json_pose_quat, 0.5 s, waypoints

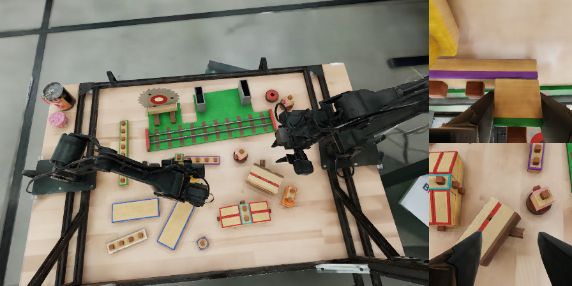R -39 -208 187, -9 51 -85, 100 7 -6, 44. L 18 100 33, 71 -7 -70, 9 100 0, 31. Camera -261 -15 890, 36 -2 -93, -9 -100 -2
{"right": {"position": [-0.039, -0.208, 0.187], "rotation": [0.216, -0.663, -0.698, -0.163], "gripper": 0.044}, "left": {"position": [0.018, 0.100, 0.033], "rotation": [0.389, 0.043, 0.920, -0.017], "gripper": 0.031}}

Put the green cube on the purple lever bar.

{"right": {"gripper": 0.045}, "left": {"rotation": [0.389, 0.042, 0.920, -0.016], "gripper": 0.046}}
